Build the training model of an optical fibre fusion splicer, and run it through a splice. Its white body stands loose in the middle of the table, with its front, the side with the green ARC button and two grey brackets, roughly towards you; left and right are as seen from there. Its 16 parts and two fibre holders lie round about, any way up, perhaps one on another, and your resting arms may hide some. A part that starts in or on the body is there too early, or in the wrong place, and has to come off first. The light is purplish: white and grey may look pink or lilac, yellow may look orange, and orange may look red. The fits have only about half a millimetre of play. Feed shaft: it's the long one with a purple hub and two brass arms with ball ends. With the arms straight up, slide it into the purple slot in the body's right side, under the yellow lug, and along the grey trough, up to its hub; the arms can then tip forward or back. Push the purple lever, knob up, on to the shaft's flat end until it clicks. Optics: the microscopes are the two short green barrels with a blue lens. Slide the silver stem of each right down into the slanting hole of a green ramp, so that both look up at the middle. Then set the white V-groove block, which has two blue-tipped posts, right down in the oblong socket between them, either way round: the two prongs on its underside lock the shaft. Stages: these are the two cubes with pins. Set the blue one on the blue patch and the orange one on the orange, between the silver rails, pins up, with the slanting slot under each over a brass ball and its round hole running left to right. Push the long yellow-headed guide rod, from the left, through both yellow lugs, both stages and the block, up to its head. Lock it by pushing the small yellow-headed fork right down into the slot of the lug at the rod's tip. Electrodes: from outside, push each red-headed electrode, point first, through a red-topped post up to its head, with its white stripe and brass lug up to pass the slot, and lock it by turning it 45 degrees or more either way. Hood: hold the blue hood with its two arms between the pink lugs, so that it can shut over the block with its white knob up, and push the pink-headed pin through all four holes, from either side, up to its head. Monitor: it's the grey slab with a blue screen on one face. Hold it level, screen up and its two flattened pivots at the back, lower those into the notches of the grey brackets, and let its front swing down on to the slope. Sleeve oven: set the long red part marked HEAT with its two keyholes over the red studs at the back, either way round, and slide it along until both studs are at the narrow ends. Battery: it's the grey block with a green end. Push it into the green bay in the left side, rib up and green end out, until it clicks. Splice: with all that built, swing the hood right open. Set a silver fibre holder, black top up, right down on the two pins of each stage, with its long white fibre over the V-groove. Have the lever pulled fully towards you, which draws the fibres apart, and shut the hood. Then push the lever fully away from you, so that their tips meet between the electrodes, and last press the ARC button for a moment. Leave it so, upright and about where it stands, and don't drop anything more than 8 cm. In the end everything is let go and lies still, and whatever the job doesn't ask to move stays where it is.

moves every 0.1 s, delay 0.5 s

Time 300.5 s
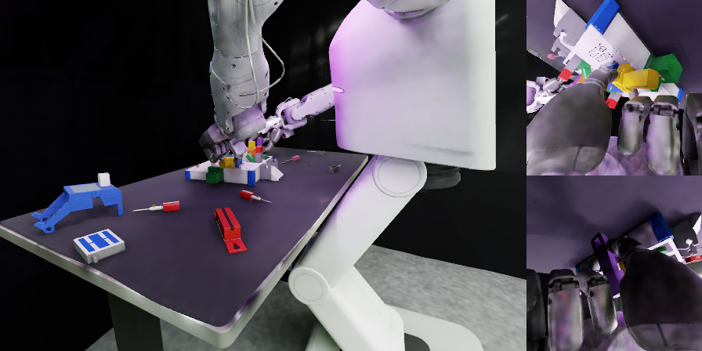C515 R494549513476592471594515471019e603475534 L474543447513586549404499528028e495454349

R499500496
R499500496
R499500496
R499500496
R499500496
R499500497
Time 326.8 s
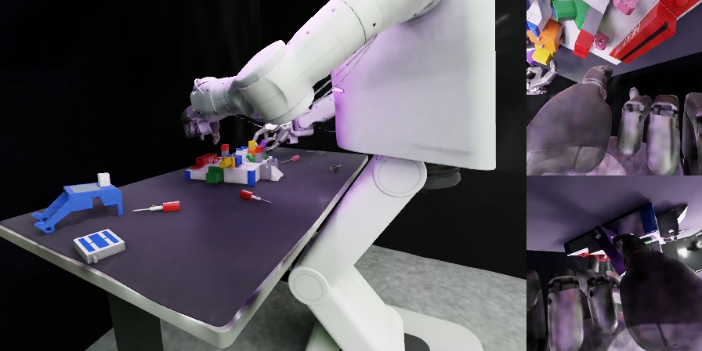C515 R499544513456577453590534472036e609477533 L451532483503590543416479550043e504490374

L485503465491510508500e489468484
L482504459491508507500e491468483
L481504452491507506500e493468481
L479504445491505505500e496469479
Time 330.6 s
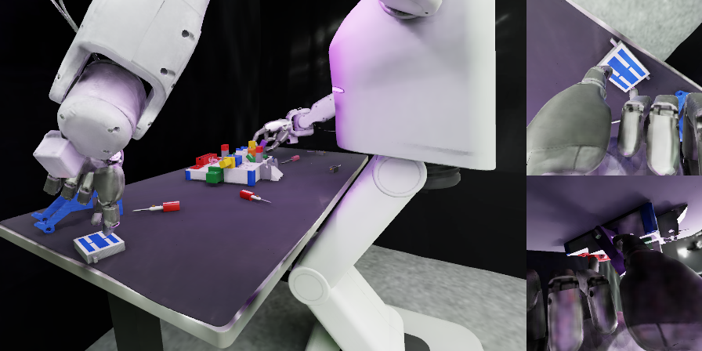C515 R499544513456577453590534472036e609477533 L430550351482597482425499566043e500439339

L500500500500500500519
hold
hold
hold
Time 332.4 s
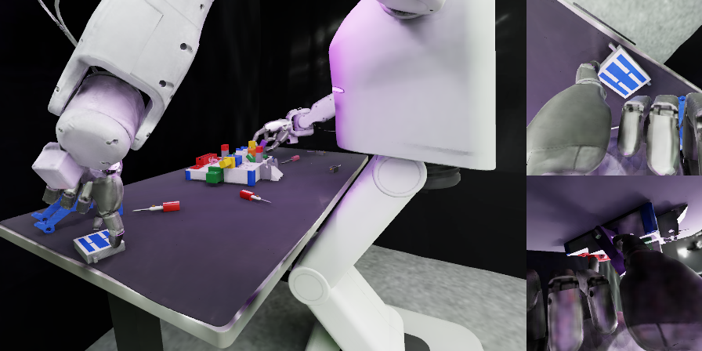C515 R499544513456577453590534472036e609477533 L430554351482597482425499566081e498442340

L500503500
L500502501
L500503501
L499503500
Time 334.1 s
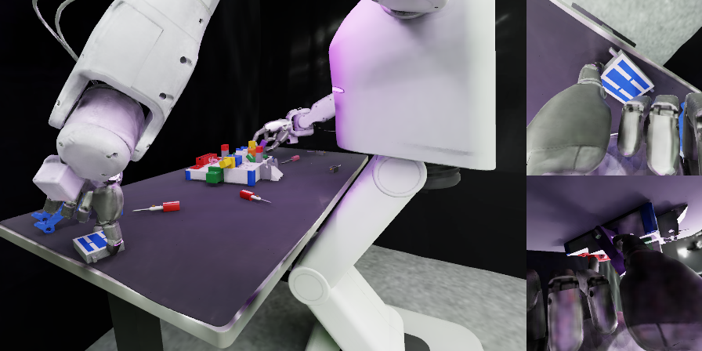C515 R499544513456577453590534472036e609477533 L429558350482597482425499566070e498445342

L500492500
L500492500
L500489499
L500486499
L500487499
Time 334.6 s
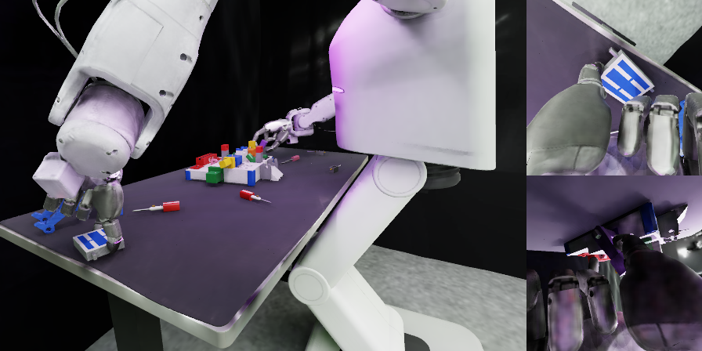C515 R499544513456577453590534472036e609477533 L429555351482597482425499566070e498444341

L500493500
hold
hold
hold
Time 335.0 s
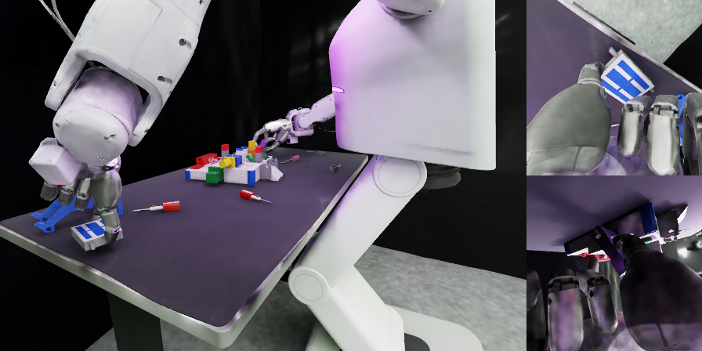C515 R499544513456577453590534472036e609477533 L430551351482597482425499566070e499440339

hold
R504493504498502497500e506494503
R514478511494507491500e519481509
R523467515492510487500e529471512
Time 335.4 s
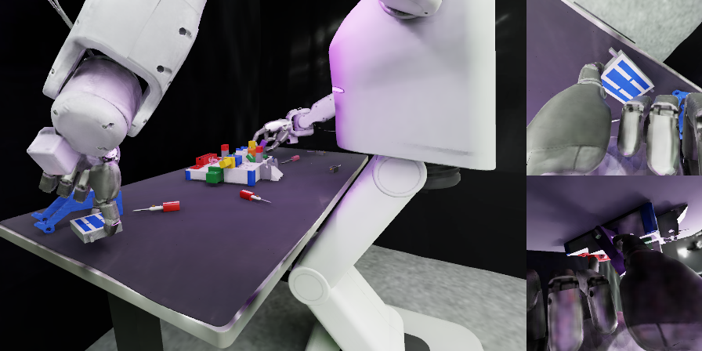C515 R499544513456577453590534472036e611476534 L430549351482597482425499566070e500438339

R522473511494507490500e525476508
R510489505498503496500e511490503
R502498501
hold
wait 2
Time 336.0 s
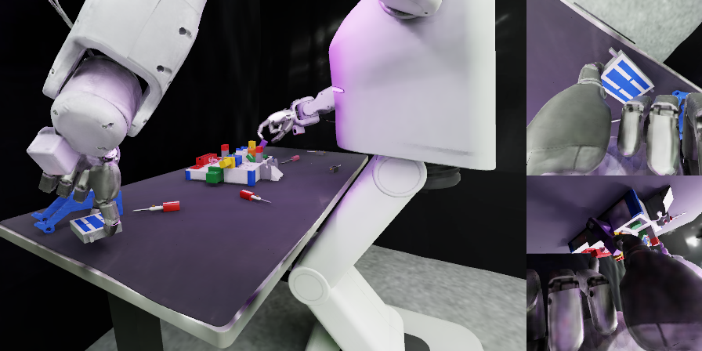C515 R506534517463578449590517460036e617470537 L430549351482597482425499566070e500438338

R496491487502494501500e498501500
R490469461506484503500e495502500
R489453446509478505500e493503499
R494463460508483504500e495503499
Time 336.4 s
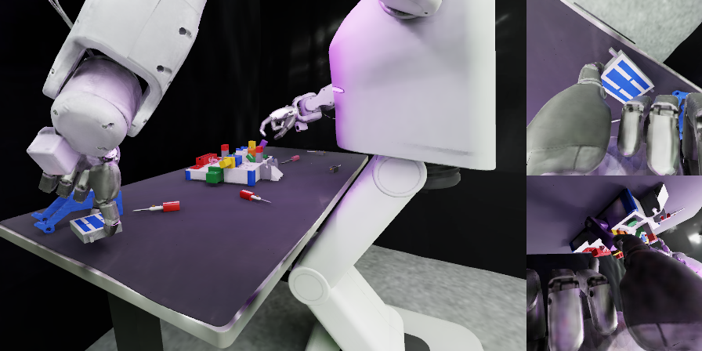C515 R507533517463578450590517460036e619468537 L430549351482597482425499566070e500438338

R498485484504493502500e497502499
R500498497
hold
hold
hold
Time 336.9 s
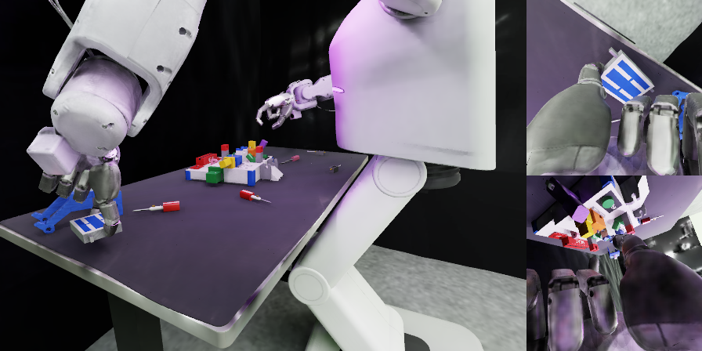C515 R503518500471582450596525485036e618469537 L430549351482597482425499566070e500438338

L502492519500503499490e501493501
L507477553500510498490e502482502
L507471559501511499490e503480502
L503483530501506500490e502490501
L500496506
hold
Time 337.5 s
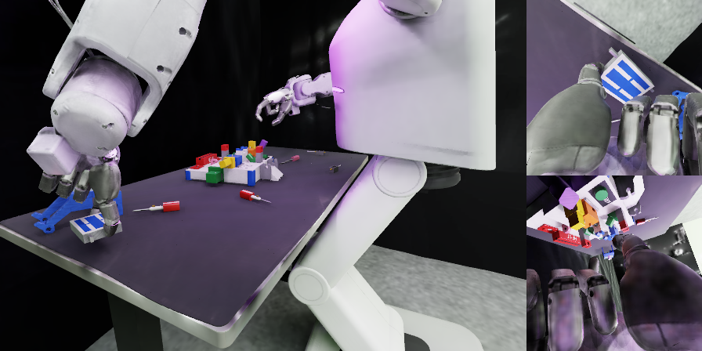C515 R503518499471582451596525487036e617469537 L430548353483597482426500567070e500437339

hold
hold
L502497515500502500490e498498504
L509488556501510499490e494492515
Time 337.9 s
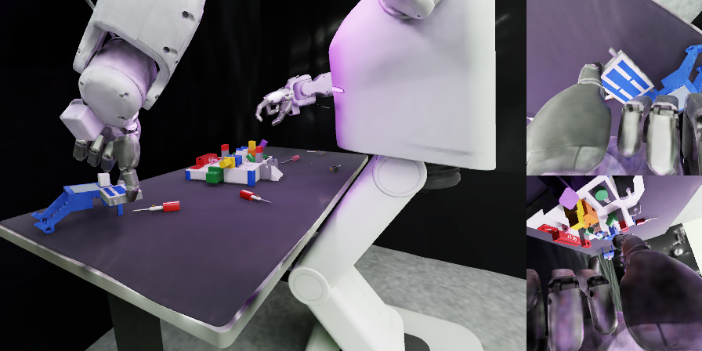C515 R503518499471582451596525487036e617469537 L432541368482597484433500574069e501432340

L523476603502520499490e490485529
L547467636502528500490e489480541
L575462646501534501490e491478549
L602462636499538501490e494479553
L616466611497539503490e499481553
L615473579497536504490e503484548
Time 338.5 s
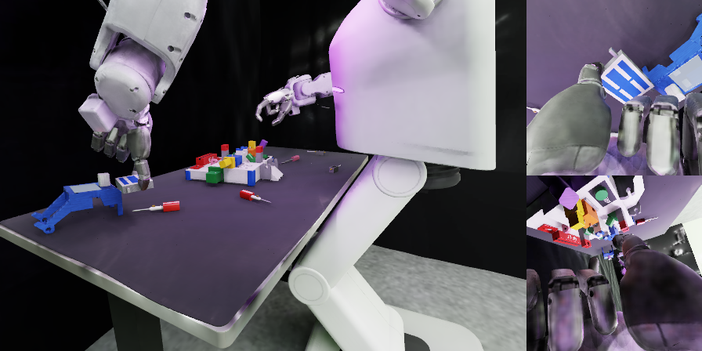C515 R503518499471582451596525487036e617469537 L437536392481598489445499584069e499429347

L595481548498528504490e505488537
L558489523499516503490e504493522
L521496508500506501490e502498509
L503500502
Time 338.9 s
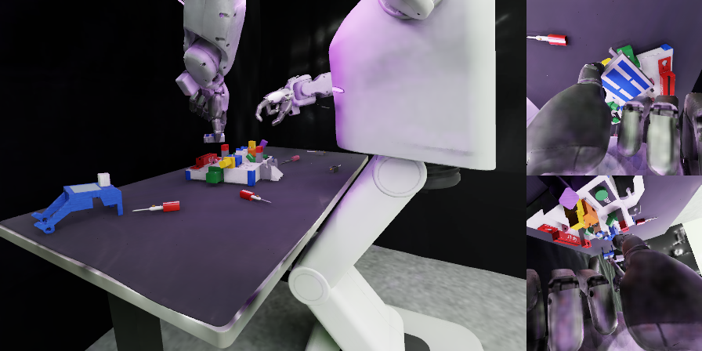C515 R503518499471582451596525487036e617469537 L477520450476597500497500600069e496421365

hold
hold
hold
L501518501e498507510
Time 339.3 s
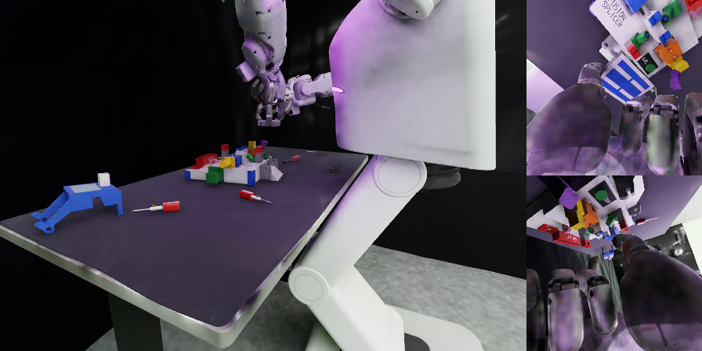C515 R503518499471582451596525487036e617469537 L504514464473596505524502597069e497417378

L506556502502502498490e493523530
L515581499502504497490e493538542
L518566495501503497490e496534534
L510528497e499515515
L502505500
hold
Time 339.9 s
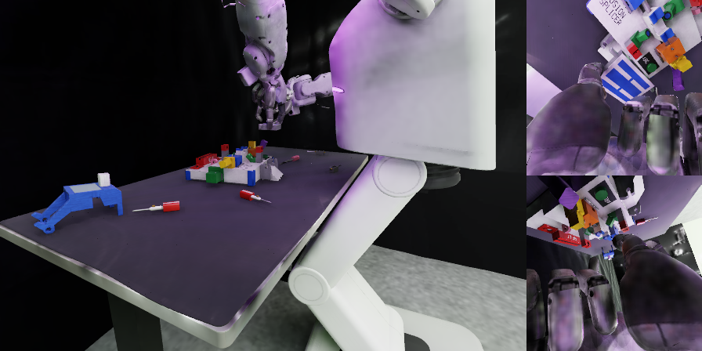C515 R503518499471582451596525487036e617469537 L504525465474596507526500597069e496421382

hold
hold
L500502500
L500503500
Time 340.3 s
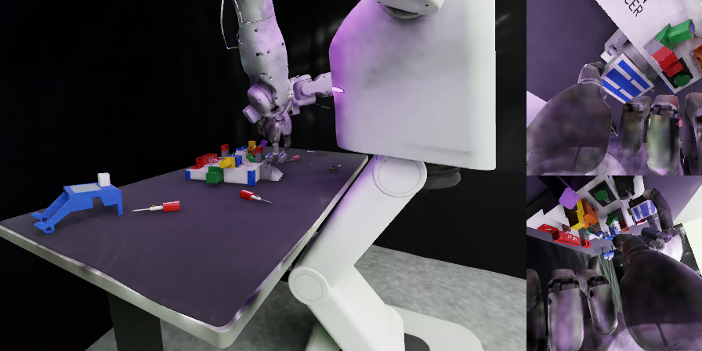C515 R503518499471582451596525487036e617469537 L509542463476597508528499596069e495429392

L500504500
L500504500
L500504500
L500503500500501501490
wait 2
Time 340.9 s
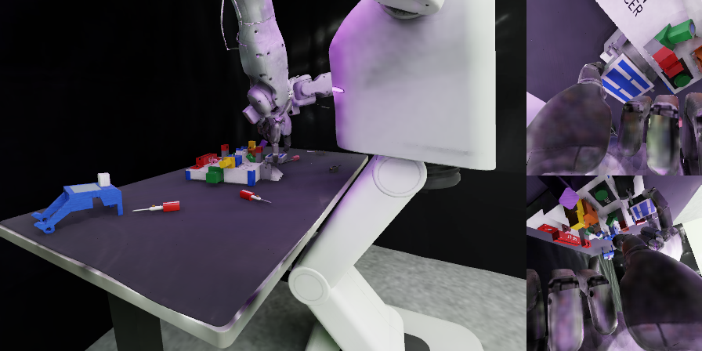C515 R503518499471582451596525487036e617469537 L509543463476597509528498596069e495430392

hold
hold
hold
hold
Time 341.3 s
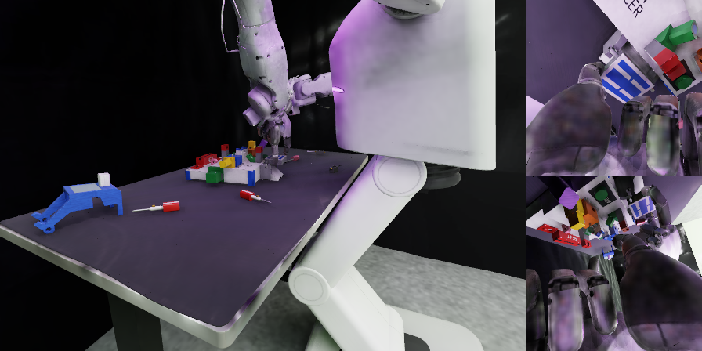C515 R503518499471582451596525487036e617469537 L509544464476597509529498596069e495431393

L500502500
L500503500
L500503500
L500503500
L500503500
L500503500
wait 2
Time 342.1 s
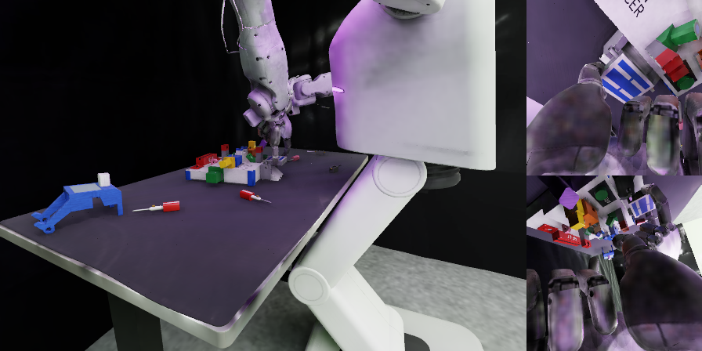C515 R503518499471582451596525487036e617469537 L509545463476597509529499596069e495432393

hold
hold
L500501500
L500503500
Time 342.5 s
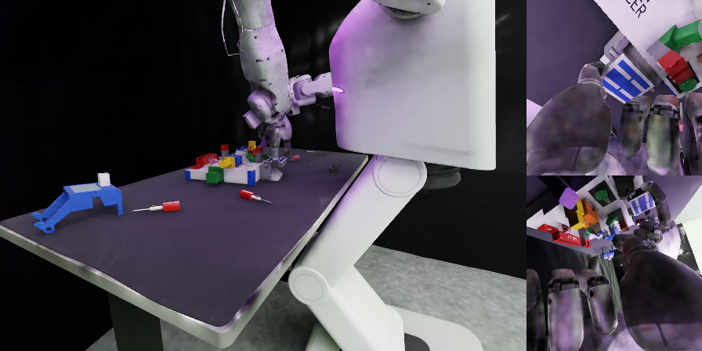C515 R503518499471582451596525487036e617469537 L509546463476597509529499596069e494432394

L500504500
L500502500
L500502500
L500503500
L500504500
L500503500
hold
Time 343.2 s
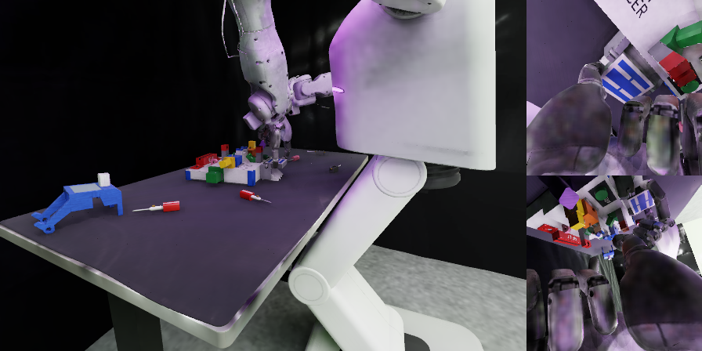C515 R503518499471582451596525487036e617469537 L509547463476597509529499596069e494433394

hold
hold
hold
L500502500501500503505
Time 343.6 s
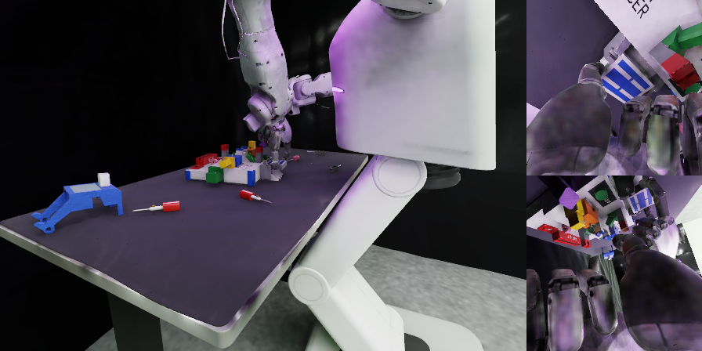C515 R503518499471582451596525487036e617469537 L509548463476597509529499596069e494434395

L500503500502500506500
L500504500503500508500
L499504500503500508500
L499503500502500508500
L500503500502500508500
L500502500501500504500
hold
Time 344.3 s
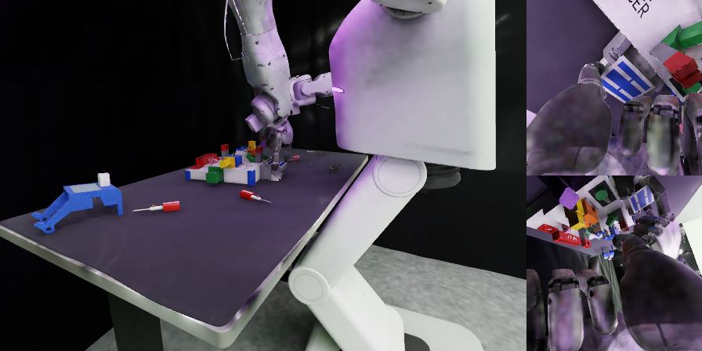C515 R503518499471582451596525487036e617469537 L509549463468594512529498596069e495434396

hold
hold
L500501500500500500519
L500500500500500500519
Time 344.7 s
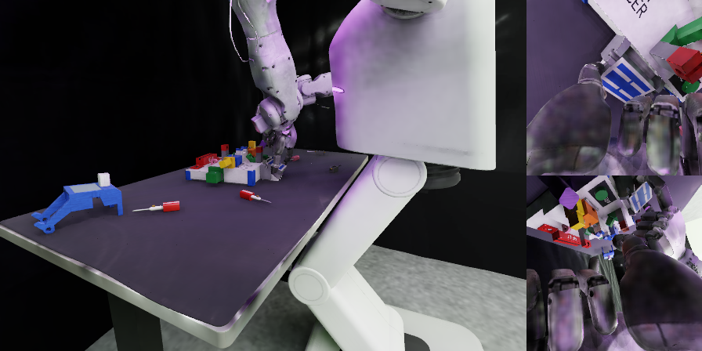C515 R503518499471582451596525487036e617469537 L509550463459590514529498596069e495435398

L500500500500500500509
hold
hold
hold
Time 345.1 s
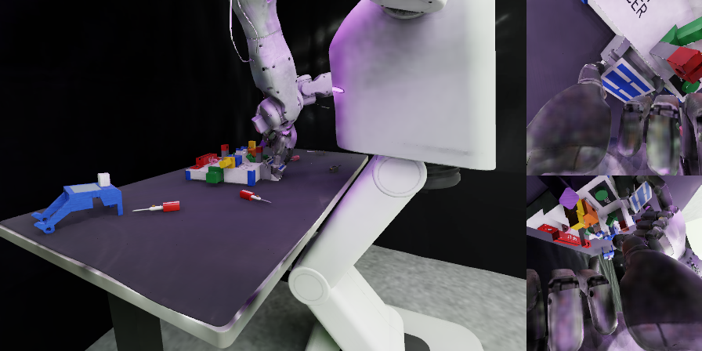C515 R503518499471582451596525487036e617469537 L509550464460590514529498596074e495435398

L501495499
L502489499
L502486499
L503486499
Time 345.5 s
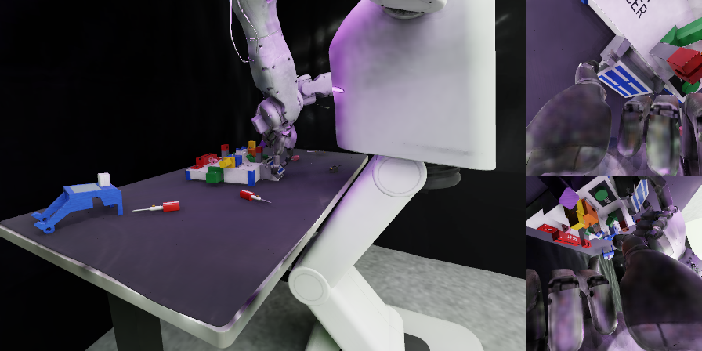C515 R503518499471582451596525487036e617469537 L509550464459590514529498596083e495434398

L502486499e498494489
L501490499e497498490
L500496500
hold
hold
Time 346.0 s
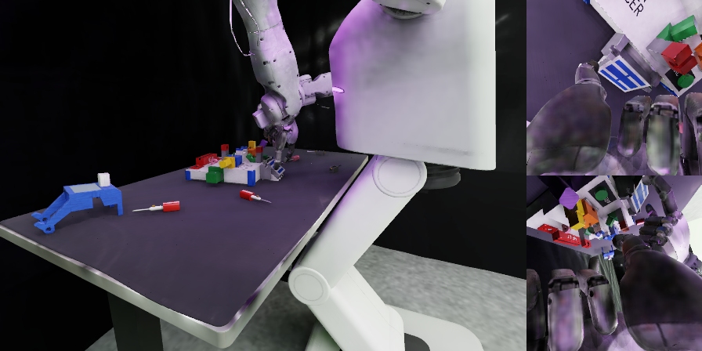C515 R503518499471582451596525487036e617469537 L510545463460590514530498596083e495432396

hold
hold
L499501497499500499500e500499499
L497503491497503496500e500496497
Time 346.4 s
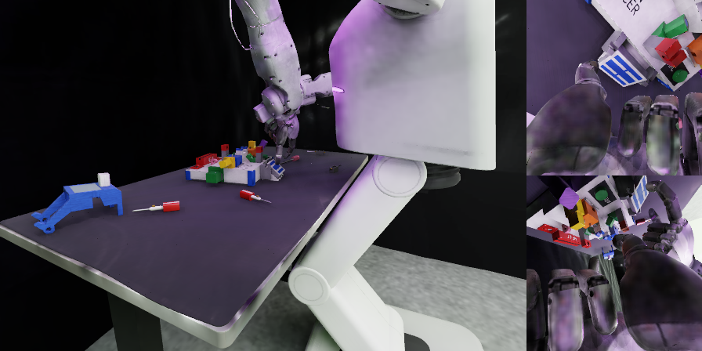C515 R503518499471582451596525487036e617469537 L510543463460590514529498596083e495430393

L493505483495506492500e500493494
L489504477493508490500e500491491
L487501471492510488500e500490489
L486498466492512488500e501489489
L486494465494513490500e501490489
L486492467495512491500e501491490
L488492473496509494500e501493492
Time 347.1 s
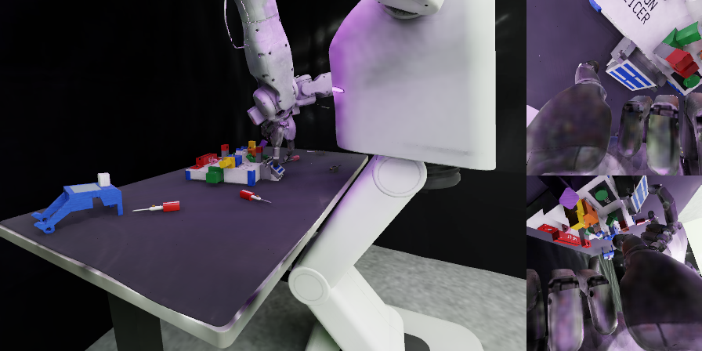C515 R503518499471582451596525487036e617469537 L508545456471595510537502593083e495428391

L493494484498506496500e501496495
L497498494e500499498
hold
hold
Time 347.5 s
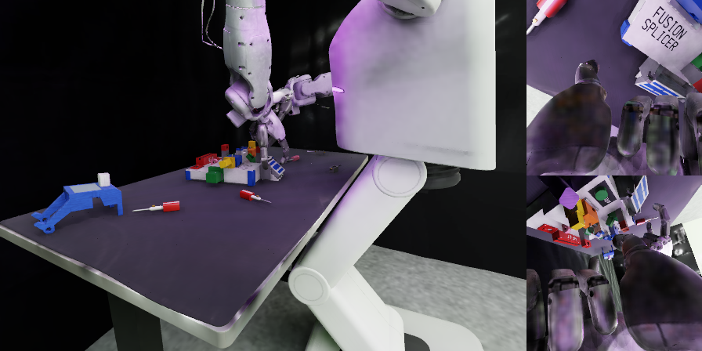C515 R503518499471582451596525487036e617469537 L502543441488599504555503584083e495424387

hold
hold
L492505491500501498500e496507492
L476518466500505494500e488525475
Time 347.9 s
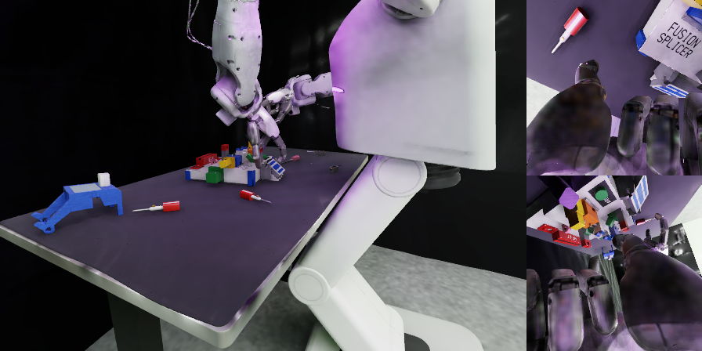C515 R503518499471582451596525487036e617469537 L500542437491600503559503581083e495424384

L465530439499508492500e486538462
L473527441497506494500e491531468
L490513471498502498500e497513486
L498502494
L500500501
hold
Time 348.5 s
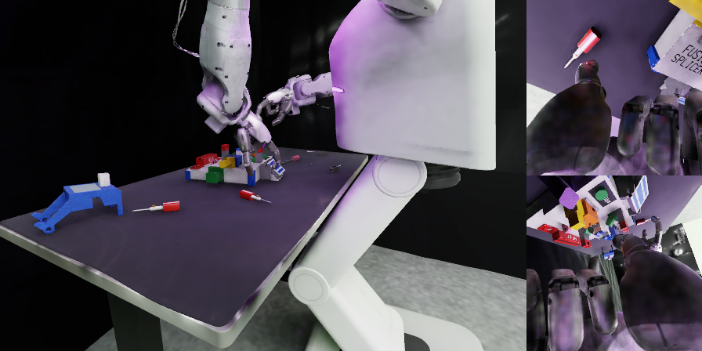C515 R503518499471582451596525487036e617469537 L491548424499600503565499576083e493429379

hold
hold
hold
L500500500500500500460
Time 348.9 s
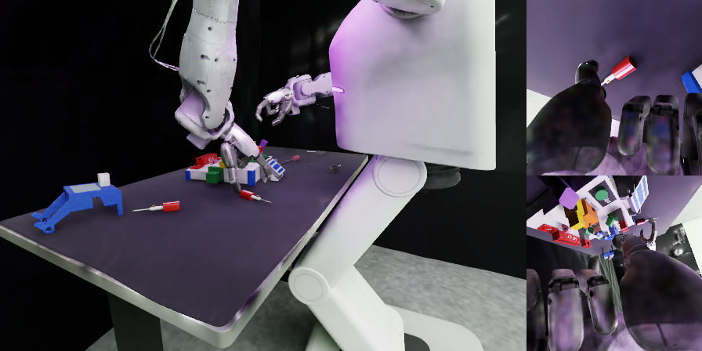C515 R503518499471582451596525487036e617469537 L489552416501600501566499575083e491435373

L500500500500500500460
L500500500500500500472
L500500500500500500490
hold
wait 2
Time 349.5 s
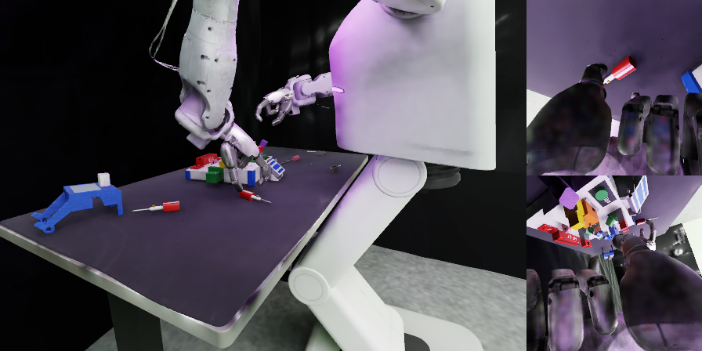C515 R503518499471582451596525487036e617469537 L489552416501600501566499575042e491435373

hold
L500503500
L500505499
L501506499
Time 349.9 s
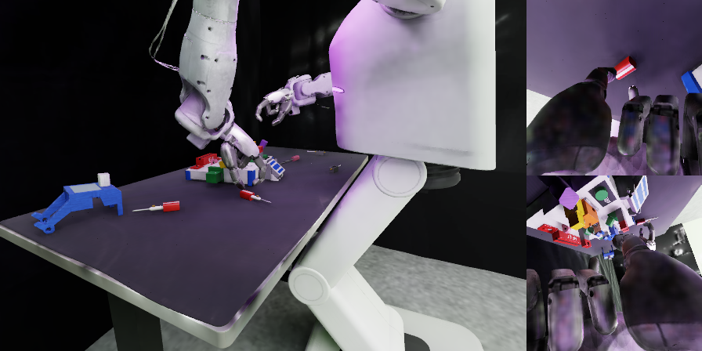C515 R503518499471582451596525487036e617469537 L489552416501600501566499575032e491436373

L501506499
L500505499
L500505500e500501507
L501503500e500500508
L501503500
L500503500
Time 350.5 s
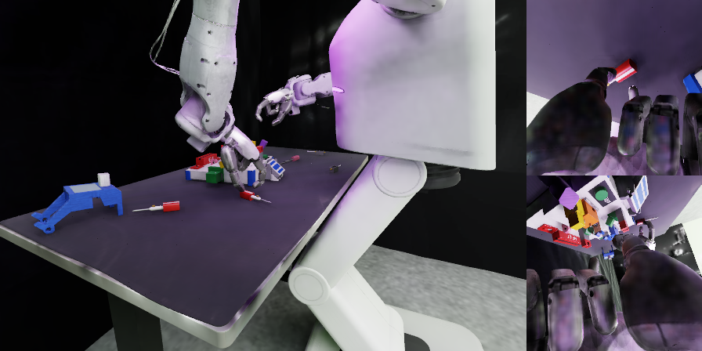C515 R503518499471582451596525487036e617469537 L489554416501600501566499575032e491437374

L500504500
L500504500
L500504500
L500503500
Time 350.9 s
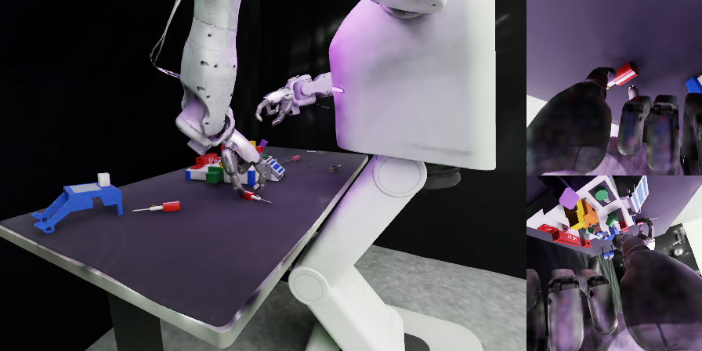C515 R503518499471582451596525487036e617469537 L489556416500600501566499575032e491438375

L501503500
L500502500
L500503500
L500503500
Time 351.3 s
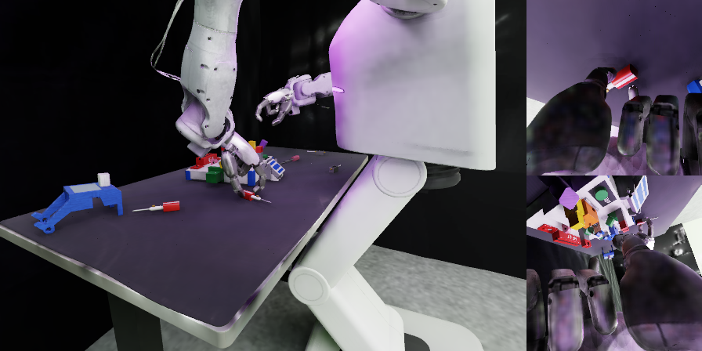C515 R503518499471582451596525487036e617469537 L489557416501600501566499575032e490439376

L500504500
L500502500
hold
hold
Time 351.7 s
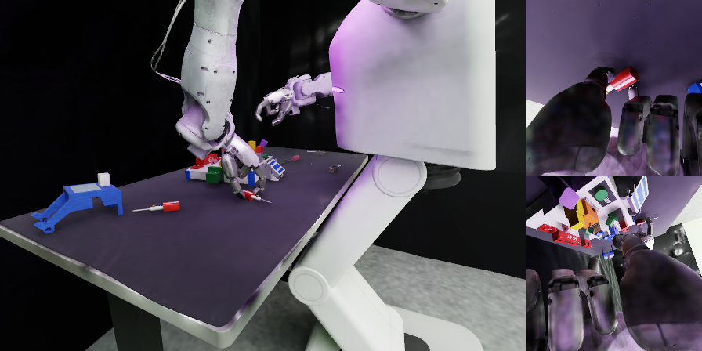C515 R503518499471582451596525487036e617469537 L489559416501600501566499575032e490440376

hold
hold
L500500500500500500478
L500500500500500500478
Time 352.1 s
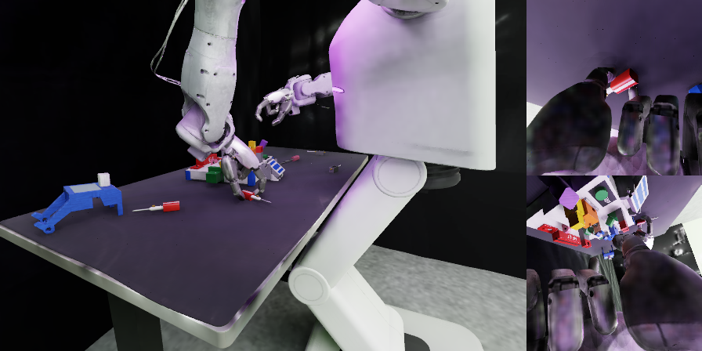C515 R503518499471582451596525487036e617469537 L489559416501600501566499575032e490441376

L500500500500500500494
hold
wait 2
L498500503500492500506
L495500506500485500500
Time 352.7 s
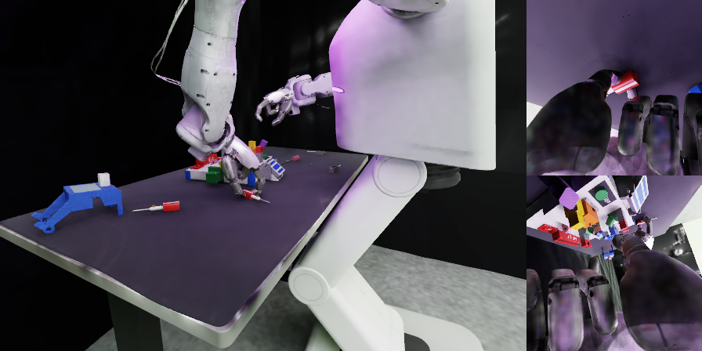C515 R503518499471582451596525487036e617469537 L489559416501600501566499575016e490441376

L494500507500483500500
L494500507500484500500
L496500504500490500500
L497500504500491500500
L496500505500488500500
L496500504500489500500e500502488
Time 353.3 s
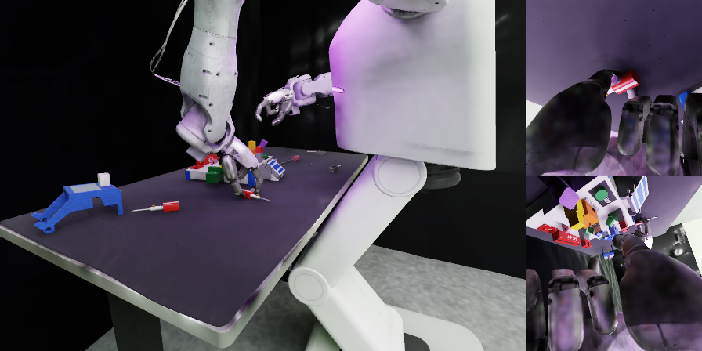C515 R503518499471582451596525487036e617469537 L487559418501600501552499585016e490441375

L496500504500490500500e500503489
L497500504500490500500
L497499504500491500500
L497500503500492500500
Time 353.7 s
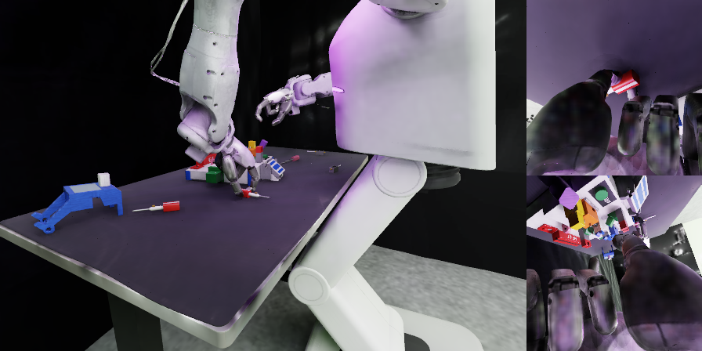C515 R503518499471582451596525487036e617469537 L486559420501600501537499593016e490441372

L497500503500493500500
L498500503500493500500
L498499503501493500500
L498499503500493500500
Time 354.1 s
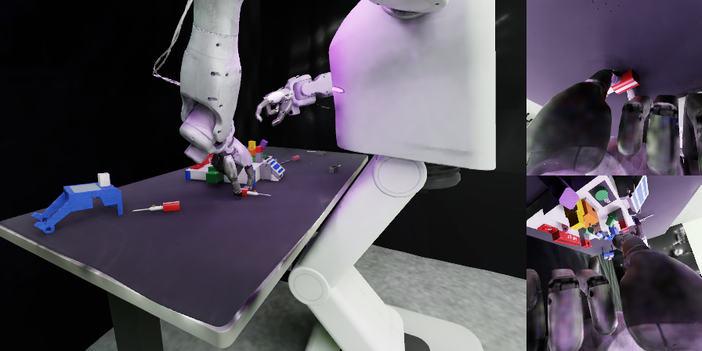C515 R503518499471582451596525487036e617469537 L484559421500600501524499597016e490441370

L498500503500493500500
L498500503500496500500
L498500502500496500500
L498500502500494500500
